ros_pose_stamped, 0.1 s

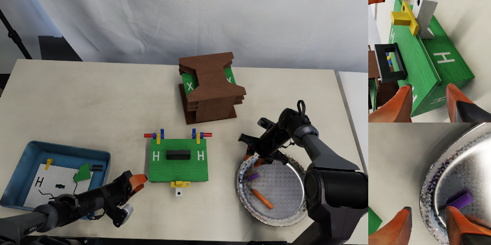R 298 -249 73, -16 27 -95, -40 -90 -19, 35. L 200 108 101, 48 -72 -50, -35 36 -86, 31. Camera 7 -12 878, 46 -1 -89, 3 -100 2
right_pose: {position: {x: 0.2978, y: -0.2488, z: 0.0731}, orientation: {x: -0.968, y: 0.196, z: 0.104, w: 0.117}}
right_gripper: {position: 0.0345}
left_pose: {position: {x: 0.1996, y: 0.1079, z: 0.1009}, orientation: {x: -0.287, y: 0.817, z: -0.486, w: 0.121}}
left_gripper: {position: 0.0305}

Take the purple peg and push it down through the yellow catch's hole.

right_pose: {position: {x: 0.2871, y: -0.2594, z: 0.0751}, orientation: {x: -0.937, y: 0.303, z: 0.124, w: 0.121}}
right_gripper: {position: 0.0361}
left_pose: {position: {x: 0.1982, y: 0.1076, z: 0.0990}, orientation: {x: -0.287, y: 0.819, z: -0.484, w: 0.115}}
left_gripper: {position: 0.0314}
